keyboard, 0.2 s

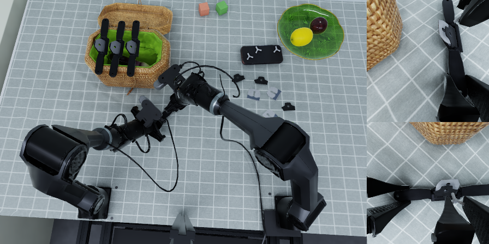R -5 817 340, -13 95 28, 76 -9 64, 22. L -76 864 286, 50 71 49, 69 1 -72, 24. Camera 878, 0 95 30, 100 0 0

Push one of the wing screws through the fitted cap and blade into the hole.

R> a3 f3 w3 x6 L> x24
